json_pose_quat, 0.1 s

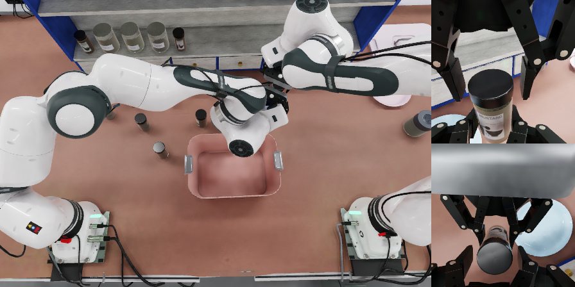R 426 -195 229, 0 -1 -100, 47 88 -1, 63. L 426 -196 181, 77 -44 -46, -50 -86 -1, 43. Camera -88 27 1045, 35 0 -94, -1 -100 -1
{"right": {"position": [0.426, -0.195, 0.229], "rotation": [0.002, 0.241, 0.970, -0.003], "gripper": 0.063}, "left": {"position": [0.426, -0.196, 0.181], "rotation": [0.132, 0.823, -0.225, 0.505], "gripper": 0.043}}

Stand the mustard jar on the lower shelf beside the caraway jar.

{"right": {"position": [0.427, -0.196, 0.229], "rotation": [0.002, 0.243, 0.970, -0.003]}, "left": {"position": [0.426, -0.195, 0.181], "gripper": 0.003}}
